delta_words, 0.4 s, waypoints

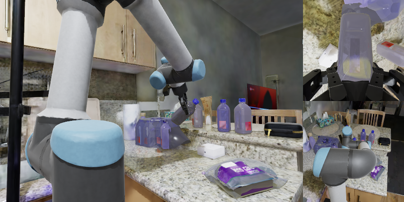R 192 21 843, 36 82 43, 18 -52 84, 52. Camera 271, 0 -3 100, 100 3 0

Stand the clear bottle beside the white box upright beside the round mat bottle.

R right 75 up 3 away 56 tipnear 9 ccw 11 tipright 21 close 40
